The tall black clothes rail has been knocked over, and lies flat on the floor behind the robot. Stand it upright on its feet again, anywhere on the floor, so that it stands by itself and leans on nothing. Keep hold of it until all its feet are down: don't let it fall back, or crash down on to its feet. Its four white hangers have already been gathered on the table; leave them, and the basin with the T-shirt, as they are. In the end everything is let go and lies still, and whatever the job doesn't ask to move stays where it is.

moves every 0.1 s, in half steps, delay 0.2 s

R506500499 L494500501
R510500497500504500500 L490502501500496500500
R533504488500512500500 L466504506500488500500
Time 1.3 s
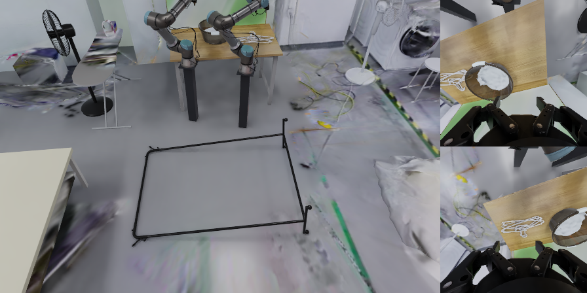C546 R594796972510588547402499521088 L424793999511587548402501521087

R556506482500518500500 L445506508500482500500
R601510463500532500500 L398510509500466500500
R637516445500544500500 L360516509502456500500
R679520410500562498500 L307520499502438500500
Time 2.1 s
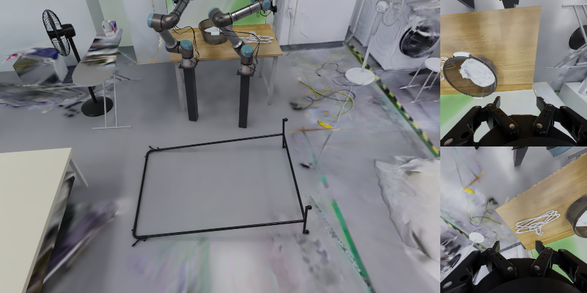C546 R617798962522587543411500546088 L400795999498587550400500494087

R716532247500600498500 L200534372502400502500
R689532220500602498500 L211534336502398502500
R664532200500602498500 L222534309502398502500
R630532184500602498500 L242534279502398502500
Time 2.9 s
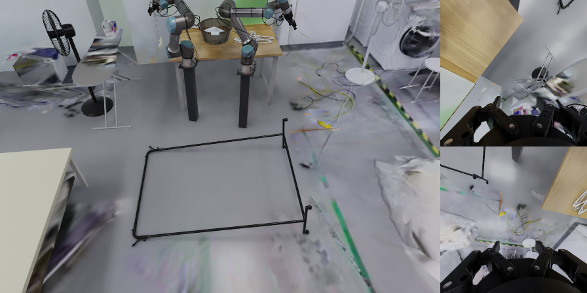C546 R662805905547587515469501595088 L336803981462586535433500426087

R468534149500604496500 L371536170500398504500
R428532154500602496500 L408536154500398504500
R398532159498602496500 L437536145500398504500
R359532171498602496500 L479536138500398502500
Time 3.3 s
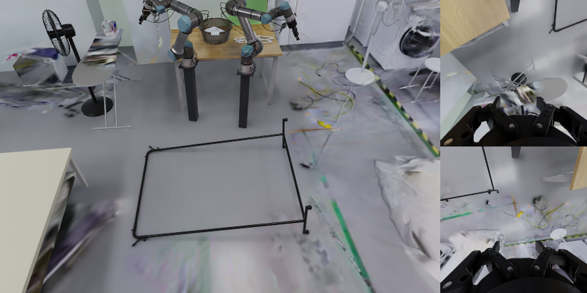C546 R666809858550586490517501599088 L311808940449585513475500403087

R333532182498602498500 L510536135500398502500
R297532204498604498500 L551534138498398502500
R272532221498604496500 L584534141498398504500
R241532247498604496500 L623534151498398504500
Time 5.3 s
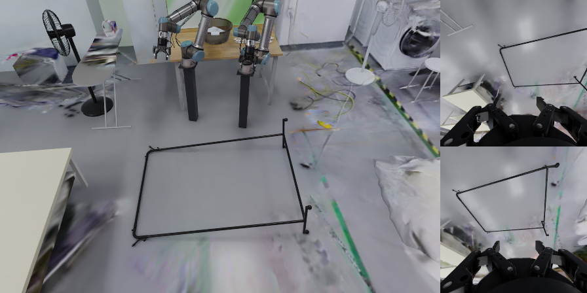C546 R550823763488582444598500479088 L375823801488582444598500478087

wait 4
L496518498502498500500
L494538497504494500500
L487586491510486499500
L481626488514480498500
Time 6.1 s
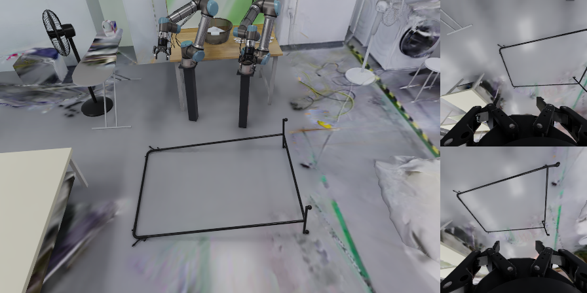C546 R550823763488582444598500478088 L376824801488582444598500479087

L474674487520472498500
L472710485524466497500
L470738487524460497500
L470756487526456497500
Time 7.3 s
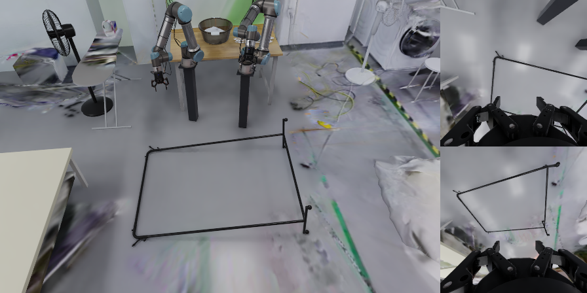C546 R550823763488582444598500478088 L367895795510593464597499523087

L463780492497448512500
L463780492496448515500
L465782492492448517500
L465782492488448521500
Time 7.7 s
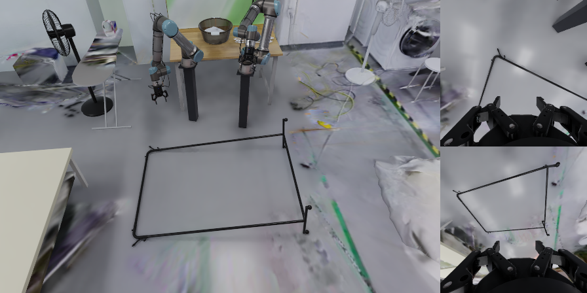C546 R550823763488582444598500478088 L361933793515594468589502546087

L465780492485450526500
L463778492481450528500
L463772492480450534500
L463770494478452539500
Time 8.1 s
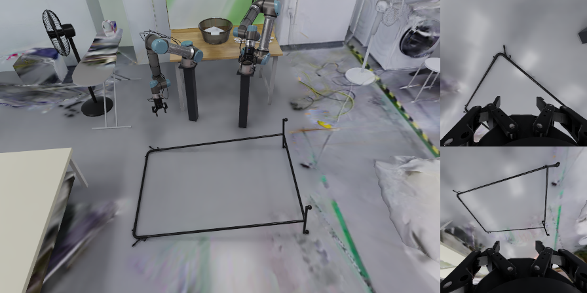C546 R550823763488582444598500478088 L357966792514593467576511564087

L463764494477452543500
L463760496475452545500
L466754498477454549500
L466748500477454551500
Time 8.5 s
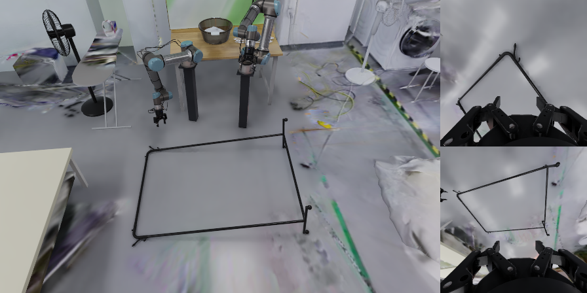C546 R550823763488582444598500478088 L352995790508592462561526575087

L468736501480456553500
L468726503482458552500
L473700507485462550500
L477678509489466547500
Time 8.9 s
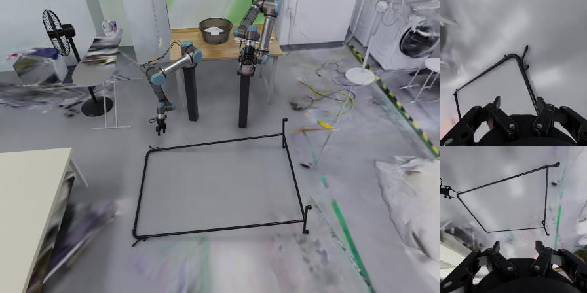C546 R550823763488582444598500478088 L348999789498588453538544581087

L483638510492474537500
L487604509493480531500
L491568507496486521500
L494540505497492512500
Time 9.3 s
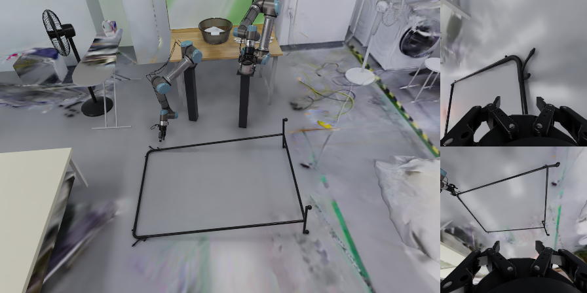C546 R550823763488582444598500478088 L345999790488583446513555582087

L496520504499496506500
L496510502
L498504502
hold
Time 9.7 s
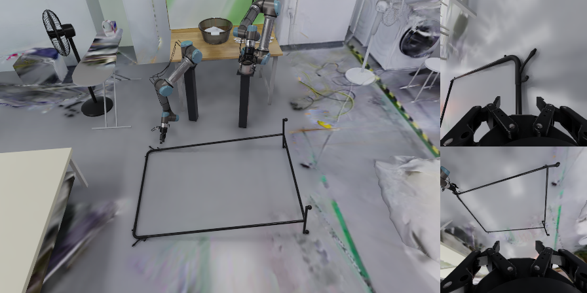C546 R550823763488582444598500478088 L344999790485582444506557582087

hold
hold
hold
L498508496500500500478
L495516490500500500478
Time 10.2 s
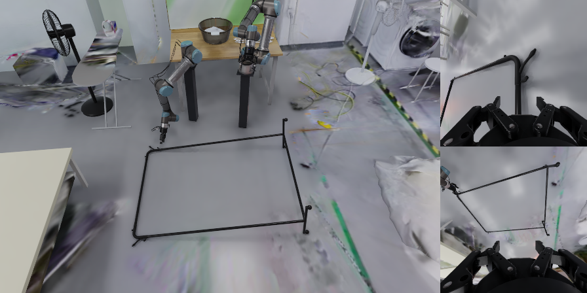C546 R550823763488582444598500478088 L344999791484582444505557582087

L490538479500500500460
L487556469500500500460
L486564463502500500466
L486568461502500500479
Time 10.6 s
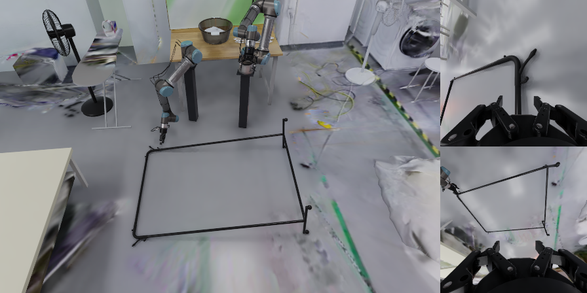C546 R550823763488582444598500478088 L343999790484581444505557582071

L490560465502500500488
L493550471
L496536478
L498524484
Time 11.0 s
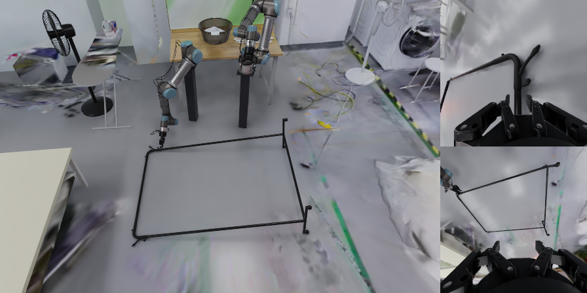C546 R550823763488582444598500478088 L341999785484582444505557582044

L499518488500500500460
L499514490500500500460
L501510494500500500460
L502506496
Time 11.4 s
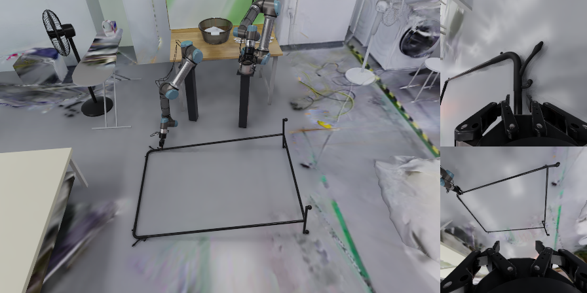C546 R550823763488582444598500478088 L340999783484582445505557582043

L502504498500500500466
L502502498500500500478
L502500500500500500478
L502500500500500500478
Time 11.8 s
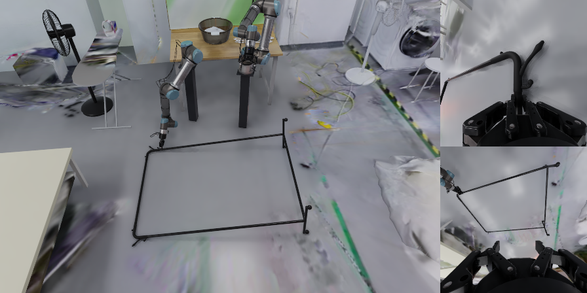C546 R550823763488582444598500478088 L340999783484582444505557582021

L504490500
L504480500
L504444500500500504490
L502408496499500508490
L501374492499500512490
L503356492500500514490
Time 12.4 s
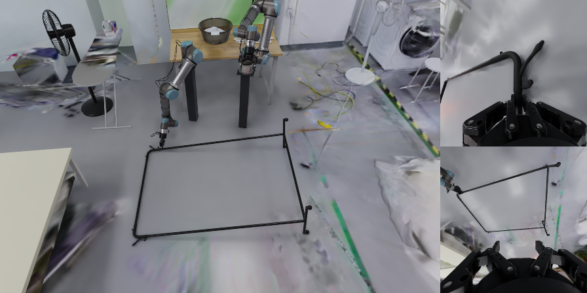C546 R550823763488582444598500478088 L341999784484582445506556582021

L503372492499498512490
L503394492499498510490
L501428492499498506490
L499454492
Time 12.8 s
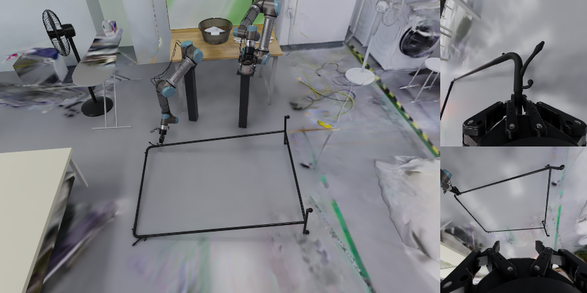C546 R550823763488582444598500478088 L342999783480581445503556582022

L497472492
L497482492
L497488492
L497490492
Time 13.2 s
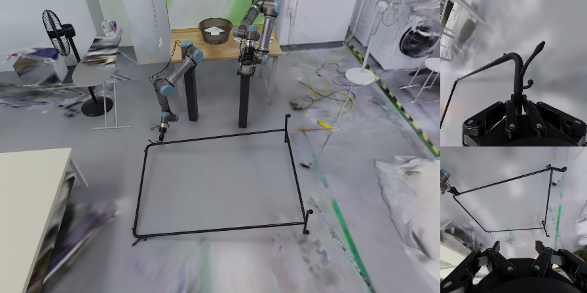C546 R550823763488582444598500478088 L342999783479581445502556583022

L497494494
L498498496
hold
hold
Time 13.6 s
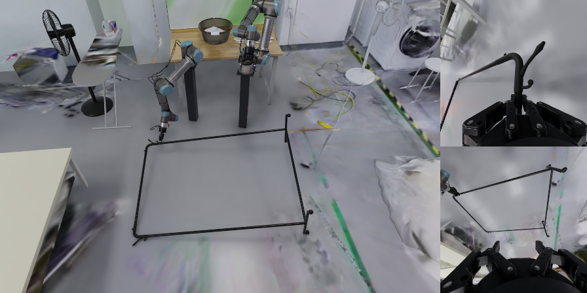C546 R550823763488582444598500478088 L342999783479581445501557582022

hold
hold
L502504504
L502504504
L503504506
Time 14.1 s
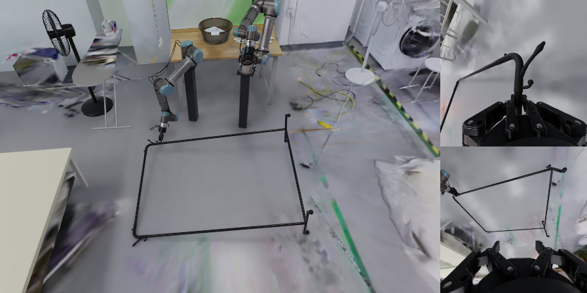C546 R550823763488582444598500478088 L341999782479580444501557582022

L503504506
L502502504
hold
hold
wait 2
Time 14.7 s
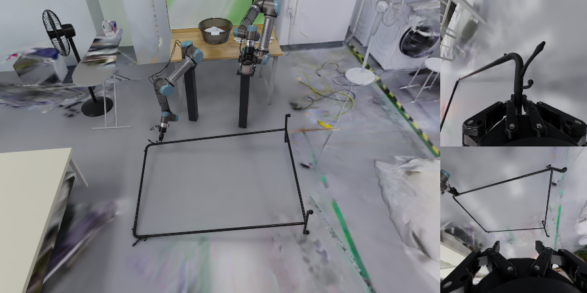C546 R550823763488582444598500478088 L342999783479581445501557582022

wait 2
R500520500502502496500
R500542500505504491500
R502594504510508481500
R503638506515514472500
R505684511520520464500
R508718515525524457500
R510740519529528455500
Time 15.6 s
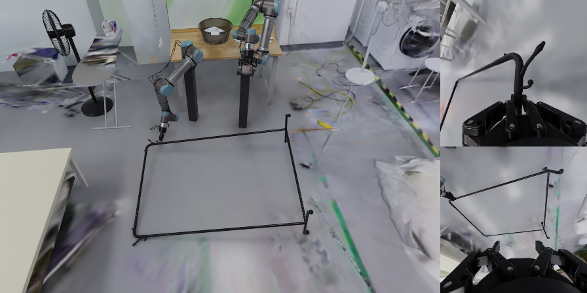C546 R550833763492585447597494475088 L342999783479581445502557582022

R511754523531530452500
R511760529533534452500
R512762533533536452500
R512762537533538452500
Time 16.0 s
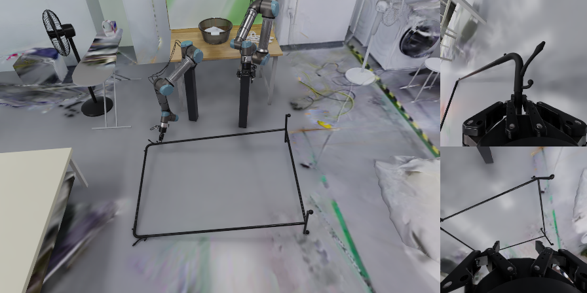C546 R551860764503591458591480464088 L342999783479581445502557582022

R512762539535540452500
R513762545535542452500
R515762547535544452500
R516760551533546454500
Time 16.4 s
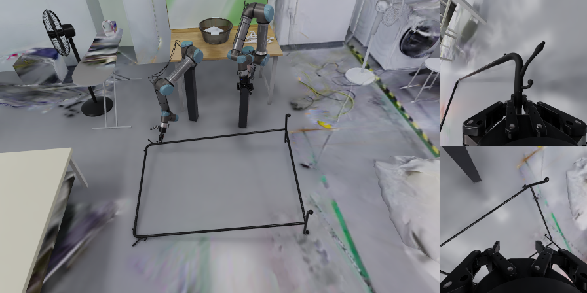C546 R552892768516594469579470447088 L342999782479581445501557582022

R518760552531548454500
R518756554529548457500
R518754554528550459500
R518750552524550461500
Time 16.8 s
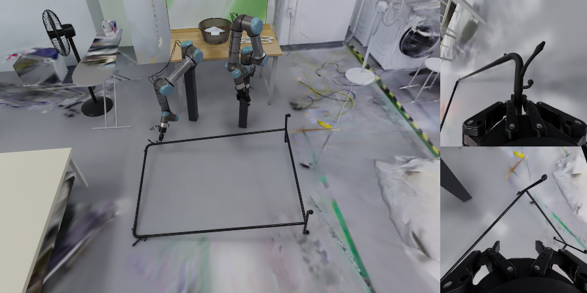C546 R553924773529593478561464429088 L342999782479580445501557582022

R518748552522550465500
R516742551519550468500
R516740551515550472500
R513730547511550475500
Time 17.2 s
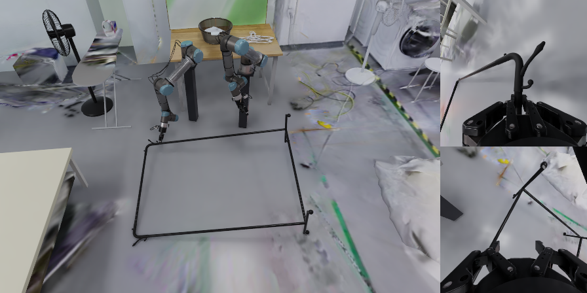C546 R555954779540590481539465415088 L342999782479580445501557582022

R513724545510548477500
R513704541506546481500
R510688537504542483500
R509652531503536488500
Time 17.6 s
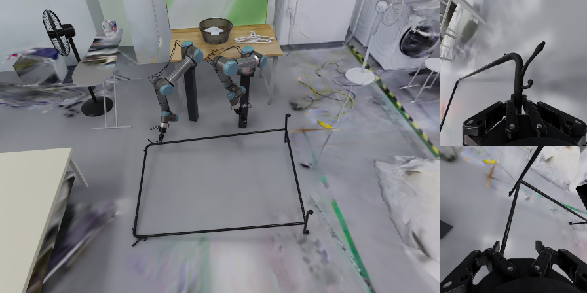C546 R556982784545586477516466407088 L342999782479580445501557582022

R509620523501528492500
R506578515499518494500
R503548510500512498500
R503524506500506498500
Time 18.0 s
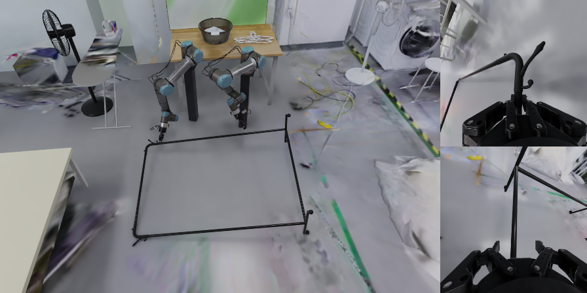C546 R557999788546584471501467406088 L342999782479580445501557582022

R500512504
R500506502
hold
hold
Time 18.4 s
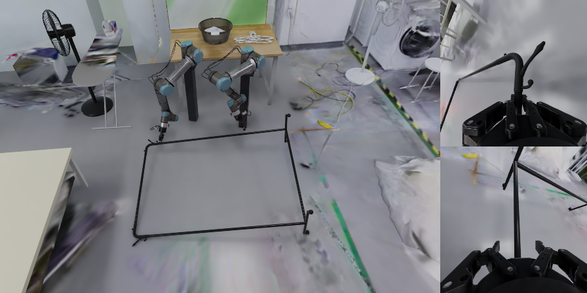C546 R557999789546583469497467406088 L342999782479580445501557582022

hold
hold
hold
R507512493500500500483
R515524488500500500483
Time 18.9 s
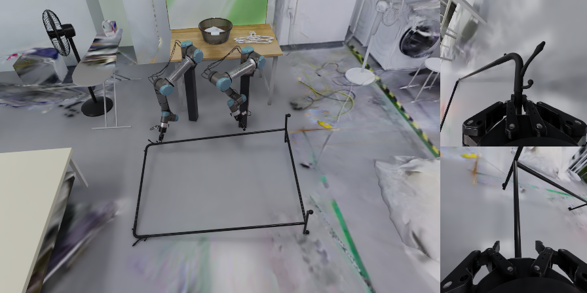C546 R557999789546583469496467406088 L342999782479580445501557582022

R528548479502500500461
R539566470502500500461
R543572469502500498468
R541570469500500498474
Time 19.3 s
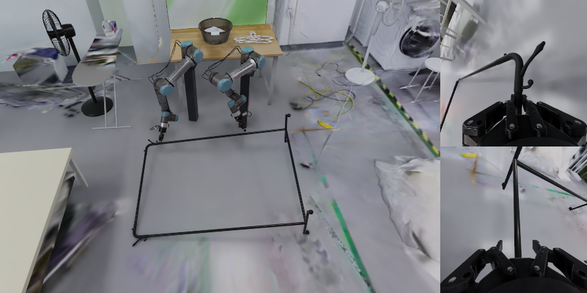C546 R558999788546583469496467406076 L342999782479580445501557582022

R534556478500500500481
R524540483500500500492
R515526490500500500460
R510514495500500500460
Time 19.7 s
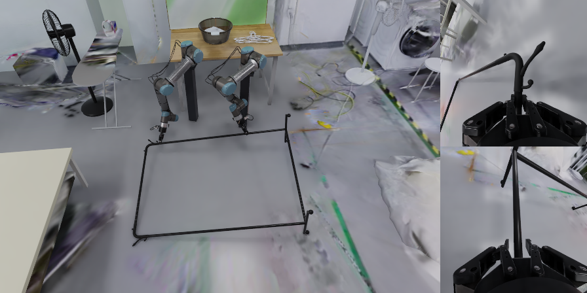C546 R563999784547583470496468405045 L342999782479580445501557582022

R504506498500498500460
R502502498500498500461
R502502498500500500473
R502502500500500500478
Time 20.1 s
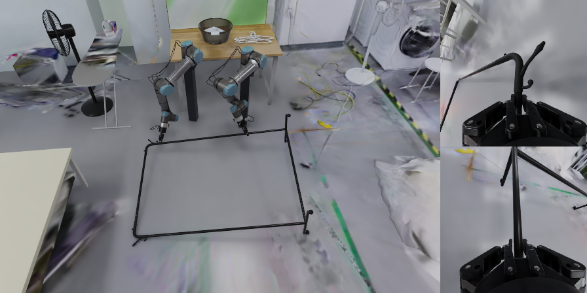C546 R565999784547583470496468405025 L342999782479580445501557582022

R500500500500500500478
R500500500500500500478
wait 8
R498498498 L498496496
R496498498 L495492492
R489492493500498504490 L485472475500502500490
R481486488498496504490 L475452458
R465476478499494508490 L460414428498502504490
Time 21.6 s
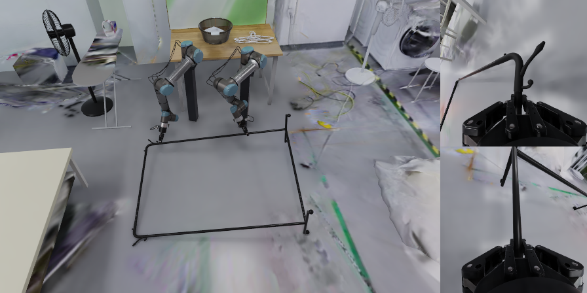C546 R565999783547583470496468405023 L342999782479581445501557582022

R454468469499492512490 L447384403499500506490
R443458460498488514490 L438348376499496508490
R435452455498488516490 L432322355497494512490
R432448451498486518490 L432304342498490514490
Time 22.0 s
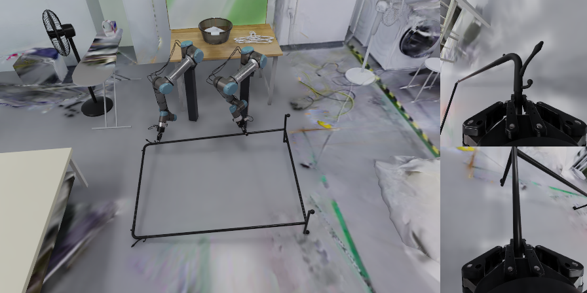C546 R562999782545584470498467405023 L338999777478580445502557582022

R432446449496486519490 L436292338498488516490
R438446450496486519490 L445298345496488517490
R443450454498486518490 L454306354496488517490
R453456461498488514490 L467336379498490514490
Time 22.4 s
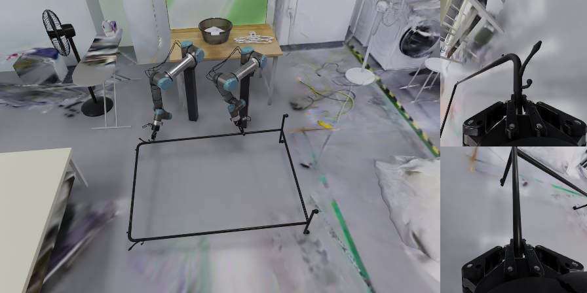C546 R553999776540587472506467406023 L329999758475578443495558582021

R462464468497490512490 L475362398497492512490
R475474477499494508490 L484400427499494508490
R482482484499496506490 L490432449498494504490
R491488491 L495458468
